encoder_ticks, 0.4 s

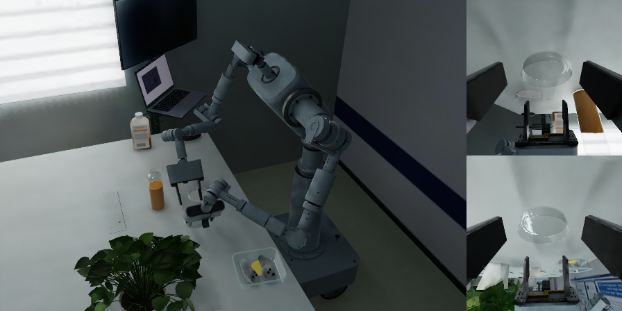R joints -27 82 58 -91 46 86 127, 575 -7 67, 0 56 -83, -100 0 0, 88. L joints 16 70 -39 -96 -60 76 -140, 572 136 66, 0 -55 -83, 100 -1 0, 88. Base. Head 0 60. Camera 919 1518 1373, -28 -78 -56, -94 34 0
1740,2986,2704,1011,2577,3032,3494,88,2225,2840,1601,955,1361,2915,453,88,0,0,2048,2048,2730

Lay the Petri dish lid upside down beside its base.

done
